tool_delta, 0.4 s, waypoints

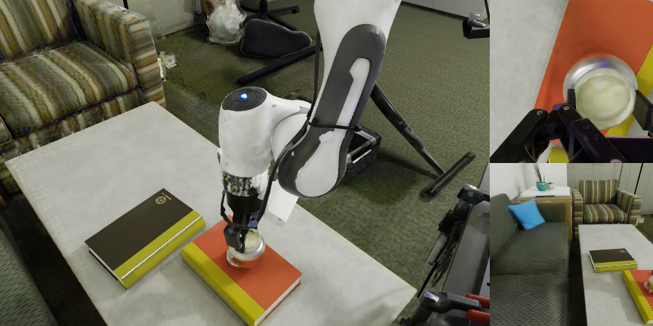R 4 633 481, 2 100 -2, -45 -1 -89, 58. Camera 756, 0 66 76, 100 0 0

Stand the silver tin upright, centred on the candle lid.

R485503505501497500459
